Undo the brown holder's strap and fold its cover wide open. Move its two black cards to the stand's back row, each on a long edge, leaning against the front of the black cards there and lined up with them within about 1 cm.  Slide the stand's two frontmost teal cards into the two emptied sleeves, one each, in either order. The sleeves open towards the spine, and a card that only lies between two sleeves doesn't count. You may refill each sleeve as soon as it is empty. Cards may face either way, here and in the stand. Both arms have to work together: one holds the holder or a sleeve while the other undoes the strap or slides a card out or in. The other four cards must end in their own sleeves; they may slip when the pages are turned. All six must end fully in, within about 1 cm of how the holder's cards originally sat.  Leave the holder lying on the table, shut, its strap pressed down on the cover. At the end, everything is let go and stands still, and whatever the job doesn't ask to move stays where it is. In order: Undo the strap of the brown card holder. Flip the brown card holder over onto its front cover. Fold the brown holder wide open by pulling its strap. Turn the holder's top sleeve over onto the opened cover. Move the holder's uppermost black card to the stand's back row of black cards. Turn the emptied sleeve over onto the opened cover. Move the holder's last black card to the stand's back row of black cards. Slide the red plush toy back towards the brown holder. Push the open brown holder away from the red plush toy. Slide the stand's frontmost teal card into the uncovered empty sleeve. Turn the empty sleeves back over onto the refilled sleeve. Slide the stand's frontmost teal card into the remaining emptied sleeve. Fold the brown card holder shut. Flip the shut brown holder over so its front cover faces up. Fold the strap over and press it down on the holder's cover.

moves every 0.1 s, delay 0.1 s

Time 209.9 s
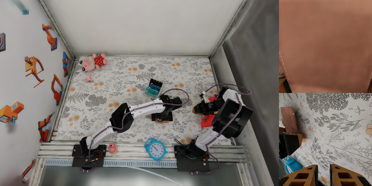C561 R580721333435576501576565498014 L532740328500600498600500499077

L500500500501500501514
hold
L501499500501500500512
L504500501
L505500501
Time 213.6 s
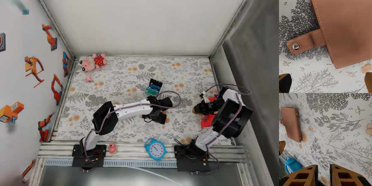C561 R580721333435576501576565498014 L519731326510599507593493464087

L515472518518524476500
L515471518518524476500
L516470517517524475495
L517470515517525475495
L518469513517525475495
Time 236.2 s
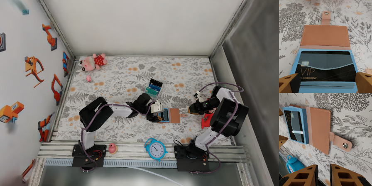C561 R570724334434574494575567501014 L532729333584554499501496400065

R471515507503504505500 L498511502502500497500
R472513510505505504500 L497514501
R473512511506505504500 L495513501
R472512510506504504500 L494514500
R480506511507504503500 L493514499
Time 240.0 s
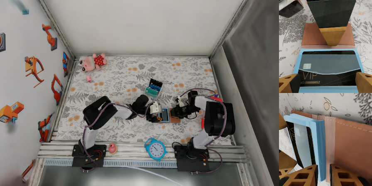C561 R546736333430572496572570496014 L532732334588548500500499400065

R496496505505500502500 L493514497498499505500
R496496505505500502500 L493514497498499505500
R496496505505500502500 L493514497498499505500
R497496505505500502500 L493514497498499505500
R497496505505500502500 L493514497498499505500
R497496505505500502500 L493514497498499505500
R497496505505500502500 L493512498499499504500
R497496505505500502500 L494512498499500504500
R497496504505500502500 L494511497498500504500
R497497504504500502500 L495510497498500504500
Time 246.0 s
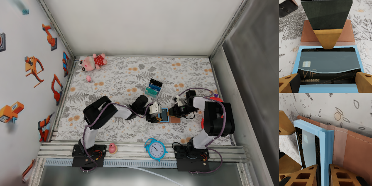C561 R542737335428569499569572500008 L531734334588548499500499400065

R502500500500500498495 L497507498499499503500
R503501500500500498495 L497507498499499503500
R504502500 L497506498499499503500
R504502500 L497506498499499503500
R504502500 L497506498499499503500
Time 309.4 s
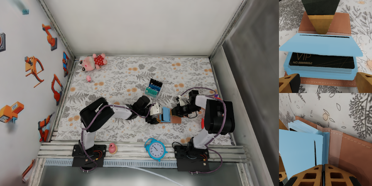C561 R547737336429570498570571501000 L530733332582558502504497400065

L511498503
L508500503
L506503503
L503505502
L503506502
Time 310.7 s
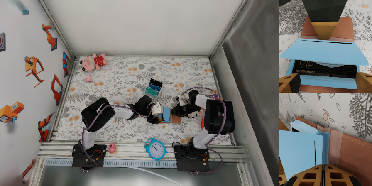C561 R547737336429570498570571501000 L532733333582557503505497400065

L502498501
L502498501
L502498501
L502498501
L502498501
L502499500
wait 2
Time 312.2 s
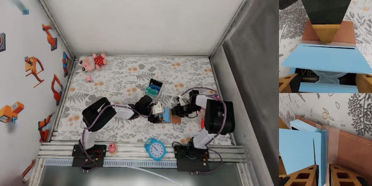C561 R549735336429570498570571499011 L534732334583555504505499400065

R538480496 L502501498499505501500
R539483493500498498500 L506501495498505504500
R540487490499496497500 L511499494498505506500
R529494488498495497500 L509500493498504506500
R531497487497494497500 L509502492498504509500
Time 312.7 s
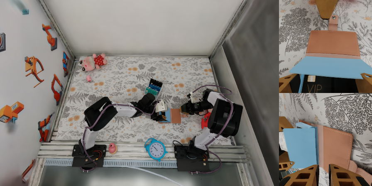C561 R565727339429570507570571498011 L540728335584554502503500400065

R534499486495494497500 L509506493498503512500
R528501488495495498500 L506508495498502512500
R532501488495495498500 L508508495498501514500
R532500486494494498500 L510512494498501517500
R527501488494495498500 L506513496498501515500
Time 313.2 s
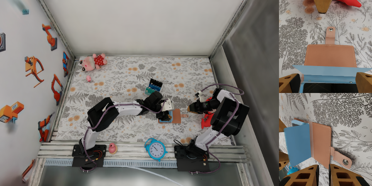C561 R576725338430572506572570499011 L548725335580560501502499400065

R516503487494495499500 L507517495498501515500
R503505485493494500500 L506522495497500516500
R500506486493495501500 L504521496498500514500
R500506489494496500500 L502523494498501514500
R501507490495496500500 L499523494498501513500
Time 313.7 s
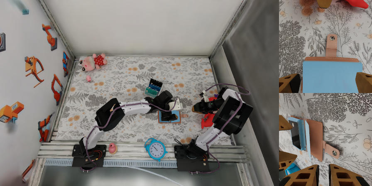C561 R580724337431572505573569500011 L556727334574568501501500400065

R501507491495496500500 L502522497498500512500
R501507491495496500500 L500522496498501511500
R501507491494497500500 L496518496498501510500
R501507491494497500500 L494517496498501508500
R501506491494497500500 L494516497498501507500
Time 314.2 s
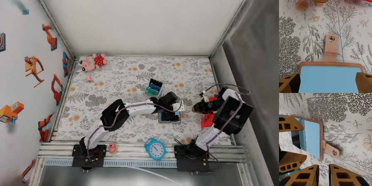C561 R580724337431573505573569500011 L560731334569572501502499400065

R501506491494497500500 L495515496499501506500
R501506491494497500500 L496515496499501506500
R501507491494497500500 L497515496499501505500
R501507491495497500500 L498514496499501505500
R501506493496497500500 L496512497498501505500
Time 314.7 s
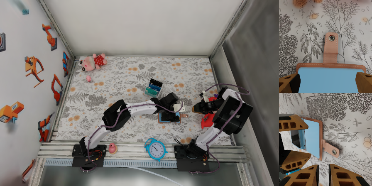C561 R580724337431573503573569500011 L561734334568573501501499400065

R500504494496497500500 L495509497499500504500
R500504494496498501500 L493508497499500504500
R500504494496498501500 L493507497499501504500
R500504494497498501500 L493507497499501504500
R500504494497498500500 L493507497499501504500
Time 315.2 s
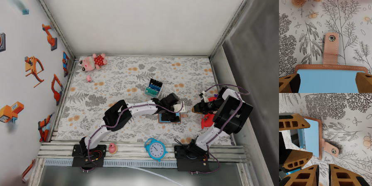C561 R580724336431573503573569500011 L561734334568573501501500400065

R500504494497498500500 L493507497498501504500
R500504494497498500500 L493507497498501504500
R500504494497498500500 L493507497498501504500
R500504494497498500500 L493507497499501504500
R500503495497498500500 L493507497499501504500
R500503496497499501500 L494507497499501504500
R500502497 L494507497498500504500
R500501498 L494506497499500504500
L494506497499501504500
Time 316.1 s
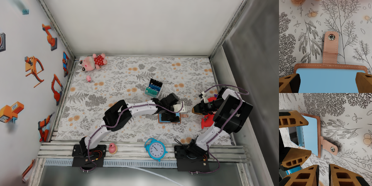C561 R580725335431572500572569499011 L561735334568574500501499400065

L494506498499501503500
L495506497499501503500
L495505498499501503500
L495505498499500503500
L495505498499500503500
L495505498499501503500
L495506498499501503500
L495505498499501503500
L495505498499501503500
L495505498499501503500
L492496498499501498500
L488486498499501493500
L485477498499501488500
L487460497500501483500
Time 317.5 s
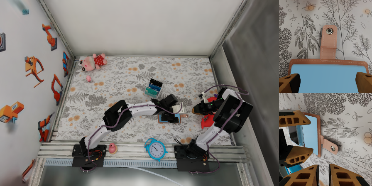C561 R580725335431572499572569499011 L558738332568573499501498400065

L478456501500501482500
L471457503501501481500
L476464504501501484500
R485503500 L474468503502501485500
R470505499500500501500 L472470500502502485500
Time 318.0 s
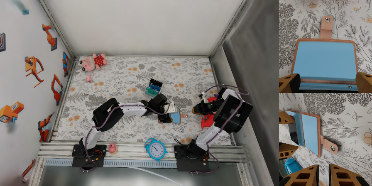C561 R580725335431572499572569499011 L548731333577564500502497400065

R468506499 L473473497501502487500
R463505503503501501500 L472478500502502487500
R463502509506503501500 L470485501503503487500
R464502509506503501500 L469491498503503489500
R461502509506504502500 L480491499503503491500
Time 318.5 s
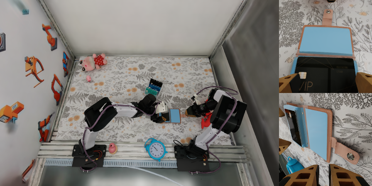C561 R567729332430571492572570498011 L534733333581558500504494400065

R461503510506504503500 L493487499504504491500
R463502510506504503500 L498489498504504493500
R469502511507505503500 L497495497503503494500
R474503512507505502500 L495502497502503496500
R477503511507505502500 L493506497502503497500
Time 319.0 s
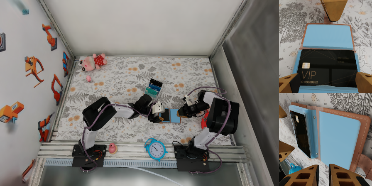C561 R556732332430571492572570497011 L534732333585553501502497400065

R479502511507504503500 L493508497501503498500
R482501510507504503500 L492510496
R486498510507503503500 L492509496
R486497509507502503500 L492508496
R485497508507502503500 L492507496
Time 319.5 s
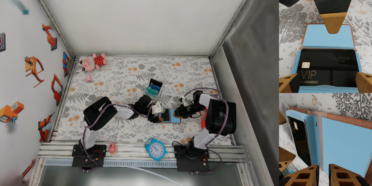C561 R552735333431572494572569496011 L534733334586552501502498400065

R484498507507501503500 L492509496
R484498506506501504500 L491510496
R486496508507501504500 L491509496
R488495507507502504500 L491508496
R490495506506501504500 L492507496
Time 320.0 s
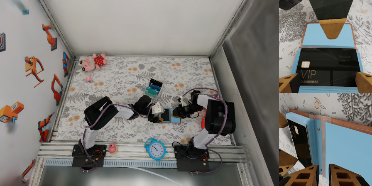C561 R549736333431572494572569496011 L534733334586551501502498400065

R491494506506501504500 L492507495
R491493506506501503500 L492507495
R491494506506501503500 L491507495
R491494506507501503500 L491507495
R491494506507500504500 L491507495
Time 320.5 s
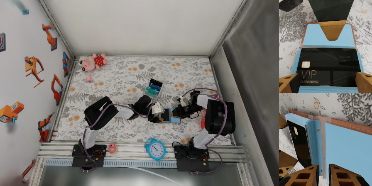C561 R549736333431572495572569495011 L534733334586551501502498400065

R492493506507500504500 L492507495
R492493506507500504500 L492507495
R491493505506500504500 L492506496
R492493505506500503500 L493506496
R492493505506500503500 L493506496
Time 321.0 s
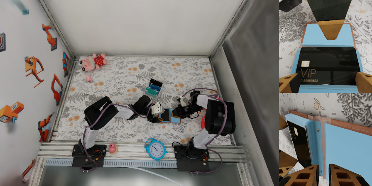C561 R549736333431572495572569495011 L533734333586550500501499400065

R492493506506500504500 L493506496
R492493506506500504500 L493506496
R492493505506500503500 L493506496
R492493506506500503500 L494506496
R492493506506500504500 L495506497
R492493505506500503500 L496506497498500503500
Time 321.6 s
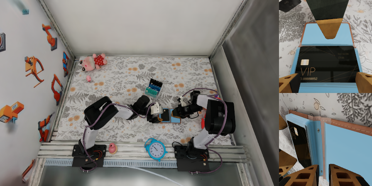C561 R549736333431572495572569495011 L533734333587549499500499400065

R492493506506500503500 L496506497498500503500
R492493506506500504500 L496505497498500503500
R492493506506500503500 L496505497498500503500
R492493506506500503500 L496505497498500503500
R492493505506500503500 L496505497498500503500
R492493506506500503500 L496506497498500503500
R492493506506500504500 L496505497498500503500
R492493505506500504500 L496505497498500503500
R492493506506500503500 L496505498498500503500
R489494505506501503500 L498503499499500501500
R486494505506501503500 L500501500500500500500
R486494505507501503500
R488493506507501504500
R491493506507501504500
R491493506507501504500
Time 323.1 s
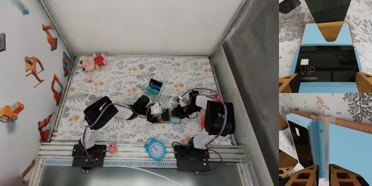C561 R548737333431572495573569495011 L533734333587549499500499400065

R491493506506501504500
R491493506506501504500
R491493506506500504500
R491493506507500504500
R491493506507500504500
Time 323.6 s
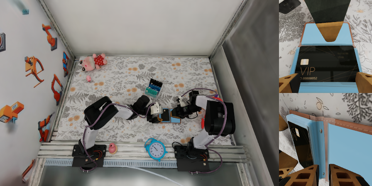C561 R548737333431572495573569495011 L533734333587549499500499400065

R491493506507500504500
R491493506507500504500
R491493505506500504500
R493494505506500503500
R496496504504501502500
R497498503503501502500
R497498502
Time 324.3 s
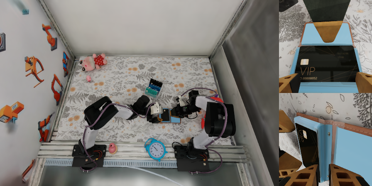C561 R546735334430571498571570498011 L533734333587549499500499400065

R497498502
R498498502
R498498502
R498497502
R498498502
R498498502
R498498502
R498498502
R496500502501500500500
R495503501
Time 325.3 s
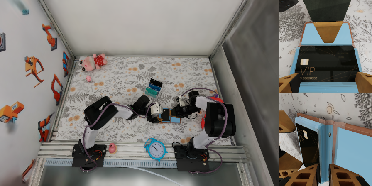C561 R546735334429571499571571498011 L533734333587549499500499400065

R495504500
R497503500
R498502501
R499501502
hold
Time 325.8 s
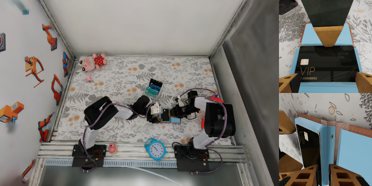C561 R545736334429571499571570498011 L533734333587549499500499400065

hold
hold
R499501500500500500495
R499501500500500500495
R500501500499500500495
hold
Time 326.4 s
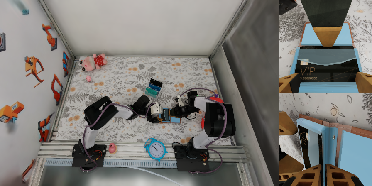C561 R544736334429570499570571498001 L533734333587549499500499400065

R501502500
R501502500
R501502500
R501502500
R501502500
R501502500
R501502500
R501502500
R501502500
R501502500
R501502500
R501502500
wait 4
R503501500
R505500500
R508500500
R511499500
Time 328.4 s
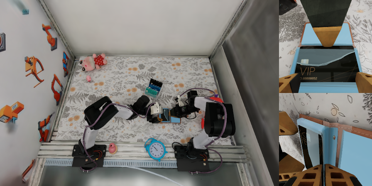C561 R544736334429570498570571497001 L533734333587549499500499400065

R510499500
R512499500
R515499500
R514499499
R512500499
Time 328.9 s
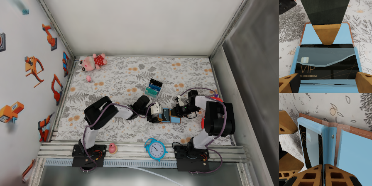C561 R546735334428570497570572498001 L533734333587549499499499400065

R509500499
R508500499
R508500499
R508500499
R508500499
R508500499
R508500499
R506500499
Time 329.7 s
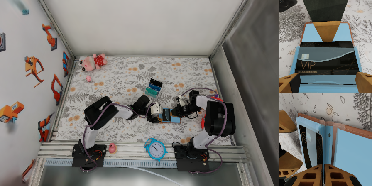C561 R547735334428570498570572498001 L533734333587549499499499400065

R504500500
hold
R498498500
R496497500
R496496500
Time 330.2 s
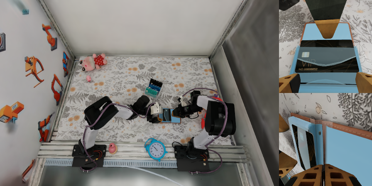C561 R549736334431572498572569497000 L533734333587549499499499400065

R496496500
R496496500
R496496500
R496496500
R496496500501499503508
R496496501502500503508
R496495502502500503513
R497495502502500504508
R496495502502500503500
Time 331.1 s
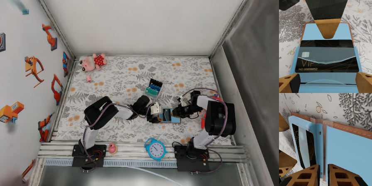C561 R549736334431572498572569498012 L533734333587549499499499400065

R497495502502500503500
R497495502502500503500
R497495502502501503500
R496495502501501503500
R496495502501501503500
